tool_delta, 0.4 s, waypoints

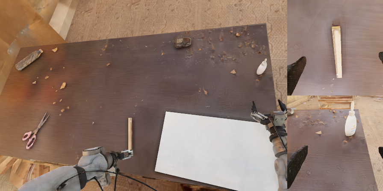R 283 915 338, 2 27 96, 100 2 -3, 100. L -388 915 149, -2 94 34, -100 -1 -4, 100. Camera 1018, -27 87 42, 96 29 0

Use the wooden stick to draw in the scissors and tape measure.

L502495554501472500446
